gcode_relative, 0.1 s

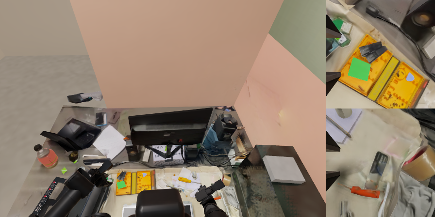R 266 -315 69, 29 -28 -91, -90 -42 -16, 31. L 344 322 137, 23 -30 -92, -79 -61 0, 54. Camera -58 -2 1253, 68 -4 -73, -4 -100 2

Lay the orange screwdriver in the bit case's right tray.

T1 G91 G1 X-7.4 Y-17.8 Z-0.3 A0.4 B0.7 C-3.0 S30.8
T2 G91 G1 X0.0 Y0.0 Z0.0 A0.0 B0.0 C0.0 S54.2
